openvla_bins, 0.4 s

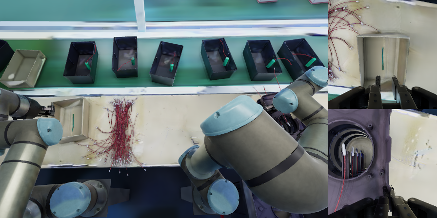R 518 18 867, -1 42 91, -97 22 -12, 4. L -497 21 755, -6 18 98, -99 14 -9, 22. Camera 929, 2 -43 -90

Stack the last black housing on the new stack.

128 128 128 127 127 129 114 128 128 128 128 128 128 63
